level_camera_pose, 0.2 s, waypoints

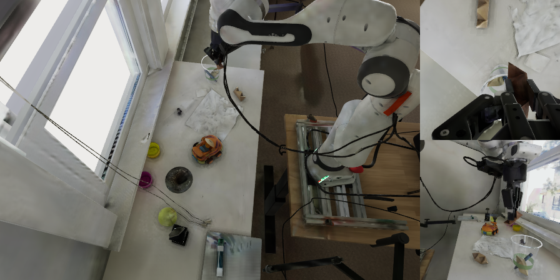R 31 794 752, -3 100 4, -80 0 -60, 21. Camera 974, 0 89 45, 100 1 0
R508699438497600504420500440021

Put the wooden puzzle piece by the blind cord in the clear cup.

R502702450490599510431500428000
